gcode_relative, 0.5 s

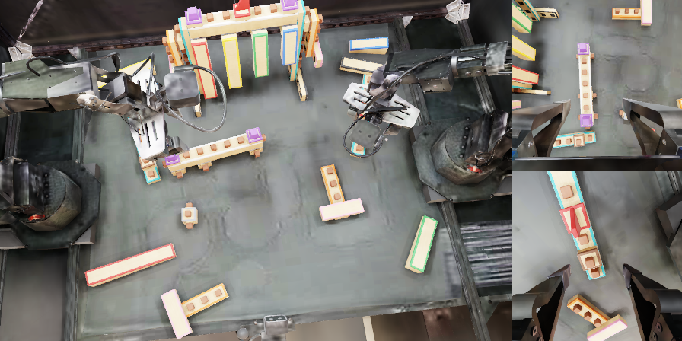R 89 -270 77, -5 -3 -100, -57 -82 6, 62. L 44 136 245, 5 -47 -88, -99 -12 0, 63. Camera -273 25 910, 32 -2 -95, -11 -99 -1

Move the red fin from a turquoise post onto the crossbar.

T1 G91 G1 X28.4 Y-9.7 Z17.0 A-5.6 B4.5 C-38.2 S63.6
T2 G91 G1 X0.0 Y0.0 Z0.0 A0.0 B0.0 C0.0 S63.6
